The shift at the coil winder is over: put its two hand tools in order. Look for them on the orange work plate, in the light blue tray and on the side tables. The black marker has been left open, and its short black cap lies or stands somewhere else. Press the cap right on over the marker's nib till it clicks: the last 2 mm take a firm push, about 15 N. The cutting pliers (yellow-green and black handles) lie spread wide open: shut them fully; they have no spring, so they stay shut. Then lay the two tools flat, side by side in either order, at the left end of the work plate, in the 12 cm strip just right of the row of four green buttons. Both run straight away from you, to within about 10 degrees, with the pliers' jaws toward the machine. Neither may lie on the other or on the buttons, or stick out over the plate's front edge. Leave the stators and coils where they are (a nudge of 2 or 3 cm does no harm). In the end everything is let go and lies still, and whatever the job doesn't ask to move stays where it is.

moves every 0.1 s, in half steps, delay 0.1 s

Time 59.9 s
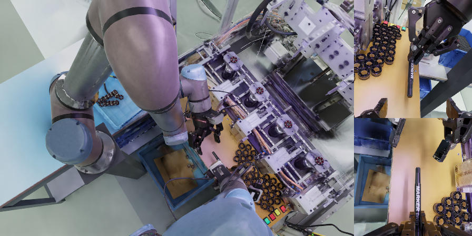C573 R545726269512593534579471554010 L529724288523568430422470445088

L474470502
L482476502
L487484501
L493490500
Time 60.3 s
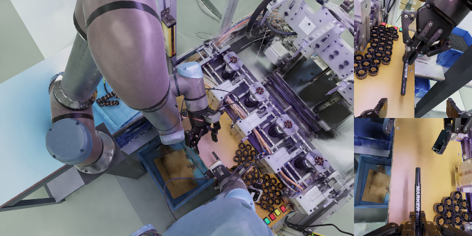C573 R545726269512593534579471554010 L526720288523568430422471445088

L497494501
L499496502
hold
hold
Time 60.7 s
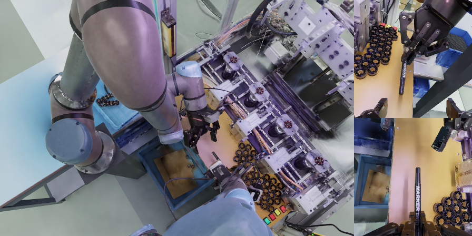C573 R545726269512593534579471554010 L525720288523568430422471445088

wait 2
L499500502499498502500
L497504512499494504500
L491506528501486510500
L485512548502474518500
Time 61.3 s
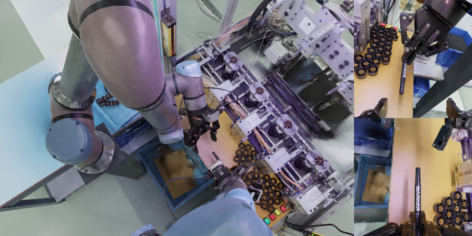C573 R545726269512593534579471554010 L525719289523568430422470445088

L477518571505462525500
L468522592507450533500
L456526610507440540500
L445528627506428545500
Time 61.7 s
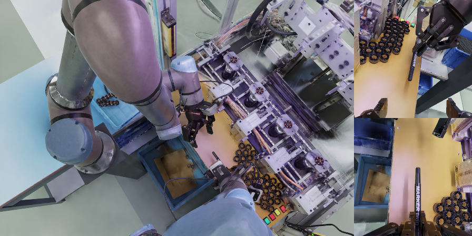C573 R545726269512593534579471554010 L523721296526571435434465434088

L429530640506418549500
L414532652506408552500
L400534659504400555500
L382534664505392558500
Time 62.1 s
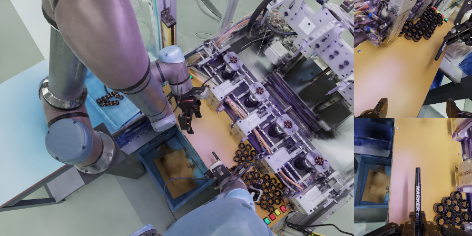C573 R545726269512593534579471554010 L515725313531579447467457416088

L367532666503384557500
L350530662502378559500
L335528657501372556500
L321526648501368556500
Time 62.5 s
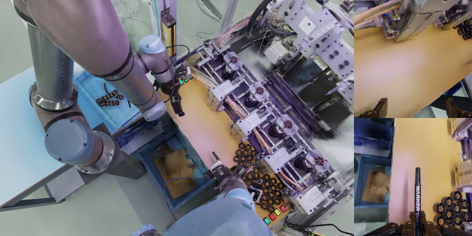C573 R545726269512593534579471554010 L500729333532587463519456412088

L309522638501366553500
L301520625500366550500
L294516609503366547500
L293512593503368543500
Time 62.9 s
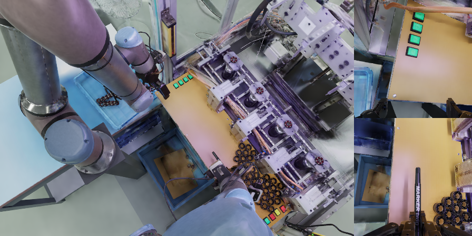C573 R545726269512593534579471554010 L478732350527594480571467438088

L291508578504370541500
L295504561505374537500
L302502547506380535500
L312500534506388530500
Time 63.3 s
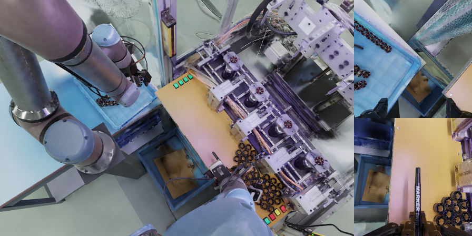C573 R545726269512593534579471554010 L453733361517598494597483485088

L327498523506398528500
L343496514506408523500
L362496505506420520500
L383496500505432518500
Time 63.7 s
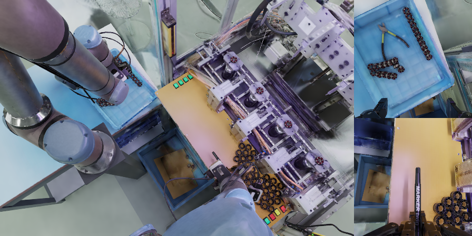C573 R545726269512593534579471554010 L432732364506600501596494528088

L407496496505446515500
L433496497505462511500
L459498497503476507500
L477498499502486504500
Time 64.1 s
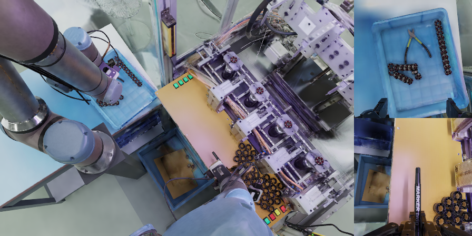C573 R545726269512593534579471554010 L420732364499600504587499550088

L488500500501492503500
L494500501
hold
hold
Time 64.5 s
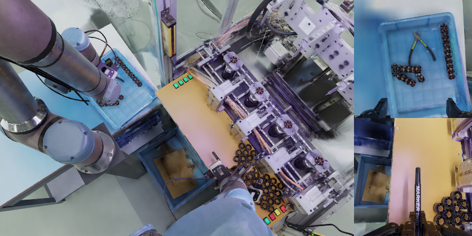C573 R545726269512593534579471554010 L418732364497600504584500554088

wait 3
R501502503
R501504510499502502490
R500506522499506504490
R499510535497512508490
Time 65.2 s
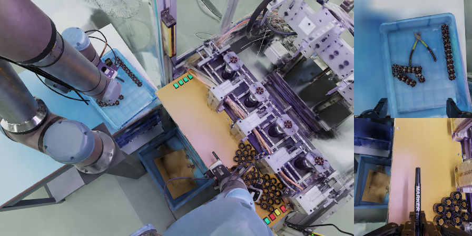C573 R545727269512593534579471554010 L417732364497600504584500554088

R495512552498518511490
R492514567498524513490
R486516584497528515490
R480518599496534517490
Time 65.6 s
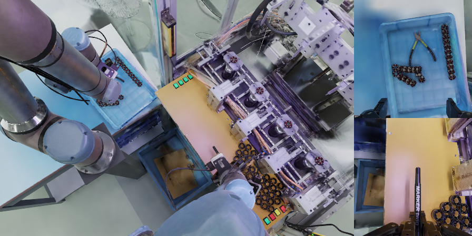C573 R545728275510594532584474549010 L418732364497600504584500554088

R471520613495538518490
R461518625494540520490
R450518635494544520490
R437516643494546520490
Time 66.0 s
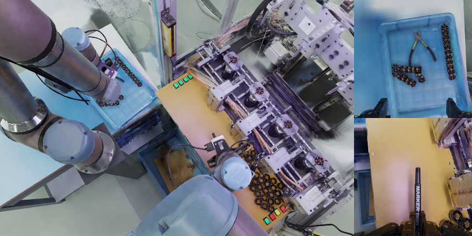C573 R542730288508595529592482536010 L418732364497600504584500554088

R424514649495548518490
R410512651493548517490
R397510653495548516490
R385506649495548516490
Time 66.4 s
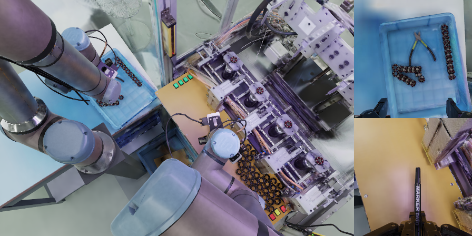C573 R534732306505596526598490517010 L418732364497600504584500554088

R377504644494548513490
R369502634495546511490
R367500623496544509490
R367498611496540509490
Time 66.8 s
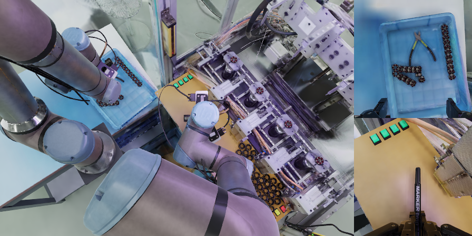C573 R520732323505597523600496498010 L418732364497600504584500554088

R373498598497536508490
R383498583498532506490
R396498568498528503490
R414498554498522503490
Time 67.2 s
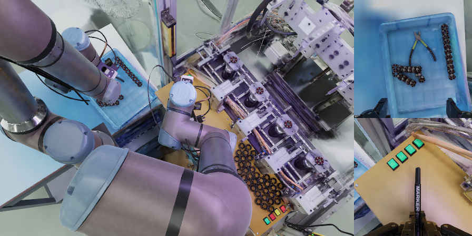C573 R504732336505598521598499482010 L418732364497600504584500554088

R437498538499516502490
R459500523499510502490
R475500512499506502490
R487502506
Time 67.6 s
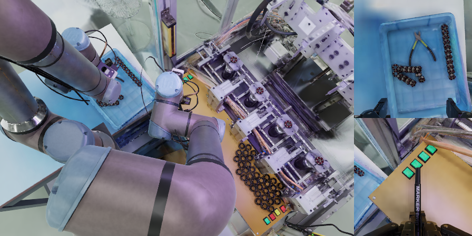C573 R496731341505598520597500475010 L418732364497600504584500554088

R493502503
hold
hold
hold
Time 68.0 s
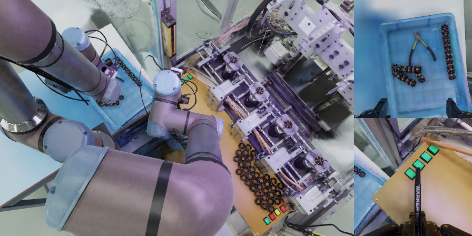C573 R495731341505598520596500474010 L418732364497600504584500554088

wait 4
R504504508500516500490
R506508516500532500490
R511510524500548500490
R513514528501558498490
R514514530501562498490
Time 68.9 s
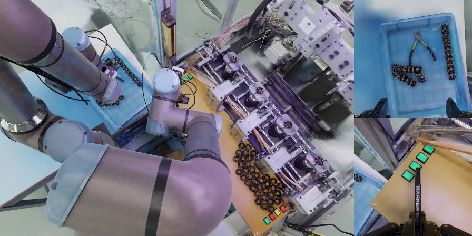C573 R495732343507598519593500463010 L418732364497600504584500554088

R514516530501564498490
R514516533500566500490
R514516533500566500490
R514516530500566500490
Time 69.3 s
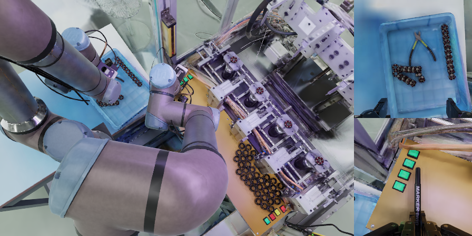C573 R497734347512598517580500440010 L418732364497600504584500554088

R513516528500566500490
R509522523500550500490
R508528517500534500490
R504530512500520500490
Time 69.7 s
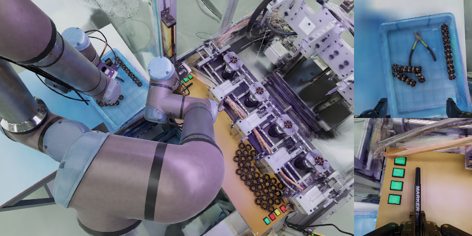C573 R498736350516598513562500422010 L418732364497600504584500554088

R503530507500510500490
R502522504
R501514503
R502508501
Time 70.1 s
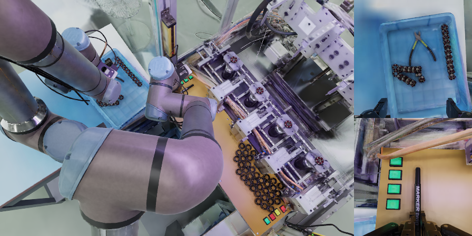C573 R499740351516598512557500418010 L418732364497600504584500554088

R502504501
R502500501501500498514
R501500498500500500513
R501498498498500499513
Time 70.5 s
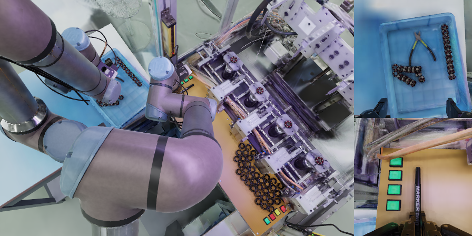C573 R499740352517598512557500418010 L418732364497600504584500554088

R499496497498500499513
R499486497498500499510
R500474500
R498466499500500500516
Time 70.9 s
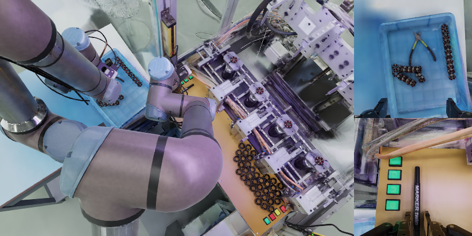C573 R499741351517598511557500418023 L418732364497600504584500554088

R496460499502500501516
R493460496502500501540
R488462492500500500540
R485464490500500500540
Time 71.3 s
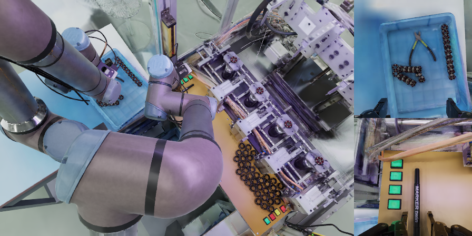C573 R498737351517598512557500418036 L418732364497600504584500554088

R483464489500500500540
R488472490500500500539
R493478493500500500525
R496486495500500500519
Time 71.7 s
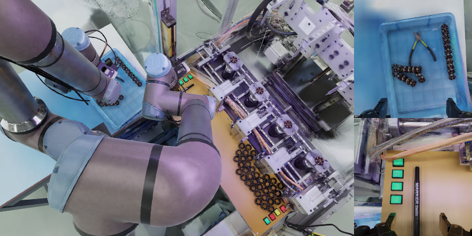C573 R497733350517598511557500418072 L418732364497600504584500554088

R498490496500500500512
R498492499
R498494499
R500494500
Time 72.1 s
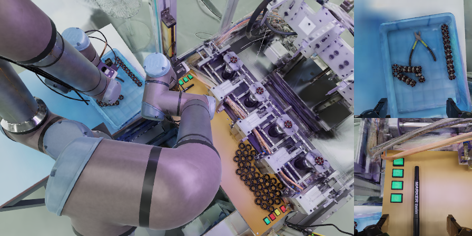C573 R496732350517598511556500417088 L418732364497600504584500554088

R500496500
hold
hold
hold
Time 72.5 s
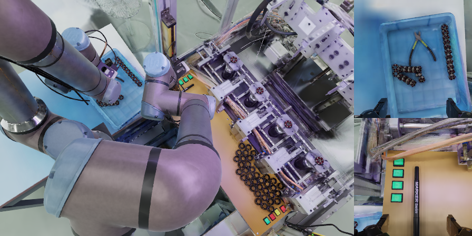C573 R496732350517598511557500418088 L418732364497600504584500554088

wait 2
R517494489
R561474459497502501500
R620444409493504503500
R679414345491508506500
R654424360491508506500
R679412304489510510500
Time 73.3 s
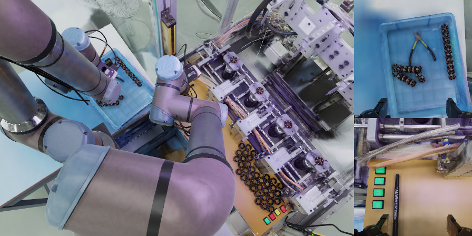C573 R508726340516598509555498417088 L418732364497600504584500554088

R630436346493508507500
R645426284491510511500
R605446330493508507500
R608440267492510512500
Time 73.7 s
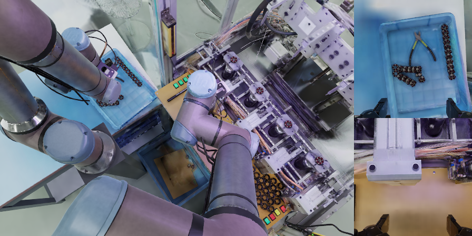C573 R527717319513599505552497415088 L418732364497600504584500554088

R575458317495508508500
R569458263494512513500
R547466229495514516500
R529476277497512512500
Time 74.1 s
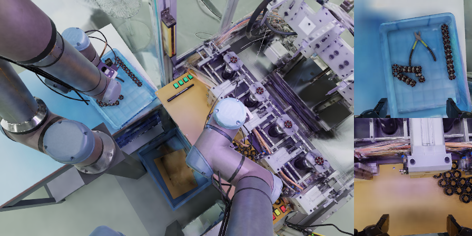C573 R539710294509600501549497413088 L418732364497600504584500554087

R504488265498512513500
R481500282498512513500
R466510301501510513500
R465512343501508510500
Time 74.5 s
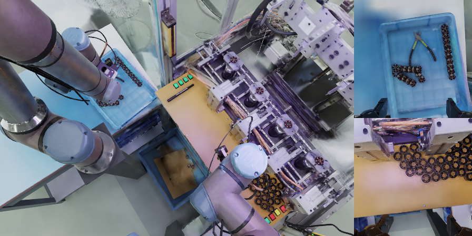C573 R541708265504600500544498410088 L418732364497600504584500554087

R470512396500506507500
R479508441
R488506471
R493504486
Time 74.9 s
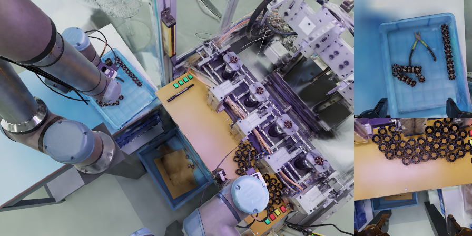C573 R537709250500600500542499409088 L418732364497600504584500554087

R497502493
hold
hold
hold
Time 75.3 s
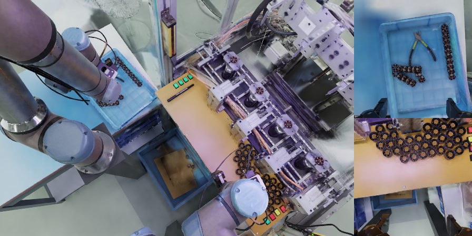C573 R537710248500600500542500409088 L418732364497600504584500554087

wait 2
L501504506
L499516523500498500500
L499536549498494499500
L496564579498490499500
L488596605498486496500
L479630623498484496500
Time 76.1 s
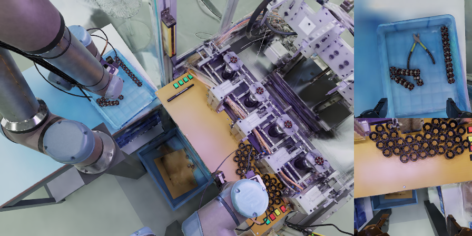C573 R536710248500600500542500409088 L417736369497600504583501556087

L466664628496482495500
L453692622495480497500
L441712607495480497500
L436720587497480498500
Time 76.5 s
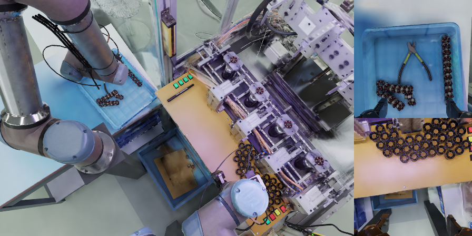C573 R537710249500600500542500409088 L414753384498600502579500562087

L434712564497482498500
L439688541497486498500
L451646523498488499500
L466598511498492499500
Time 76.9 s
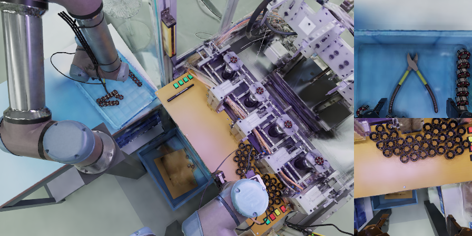C573 R537710249500600500542500409088 L407778393499600500574500568087

L481558504
L490530501
L496514499
L497508501
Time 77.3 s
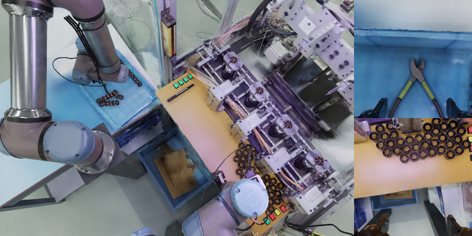C573 R537710249500600500542500409088 L404787394500600500572500570087

L500504500
hold
hold
hold
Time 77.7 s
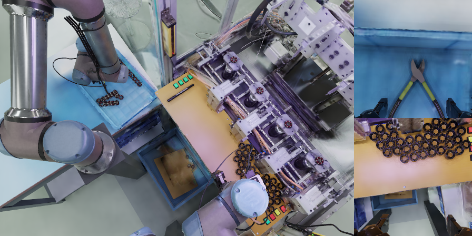C573 R537709249500600500542500409088 L404788394500600500572500570087

hold
L500506500
L503510499
L503516499
L503514499
L503514499
L503514499
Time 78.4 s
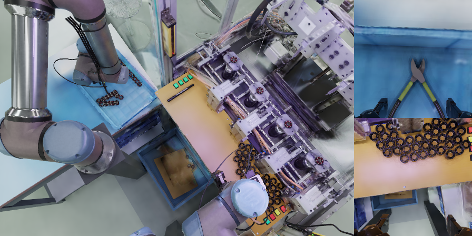C573 R537709249500600500542500409088 L404789394500600500572500570087

L503516499
L503516499
L503512499
L502512501
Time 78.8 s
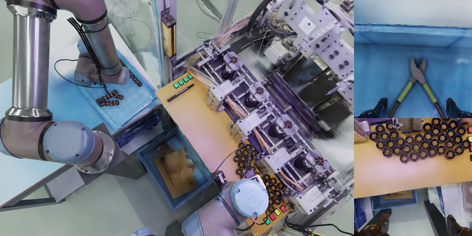C573 R537709249500600500542500409088 L404791394500600500572500570087

L500510500
L500510500
L500510500
L500510500
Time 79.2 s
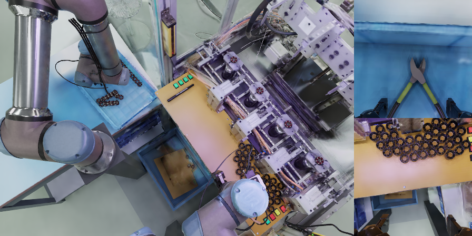C573 R537709249500600500542500409088 L404792394500600500572500570087

L500510500
L500508500
L500506500
L500506500
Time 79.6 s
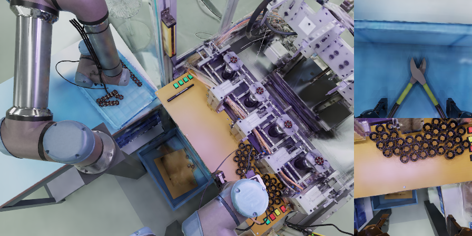C573 R537709249500600500542500409088 L404794394500600500572500570087

L500506500
L500508500
L500508500
L500508500
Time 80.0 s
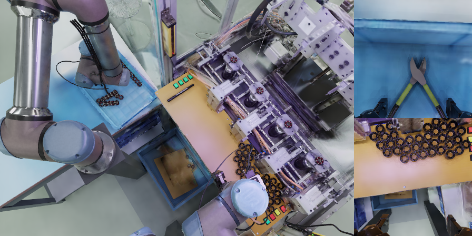C573 R537709249500600500542500409088 L404794394500600500572500570087

L500508500
L500506500
L502504501
hold
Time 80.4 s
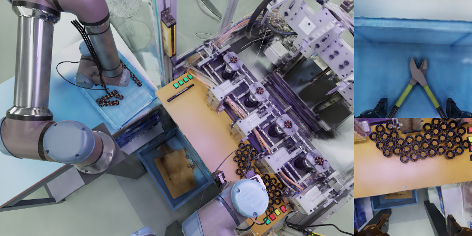C573 R537709249500600500542500409088 L404795394500600500572500570087

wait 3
L500502500
L500506500
L501508498
L501510498
L501506498
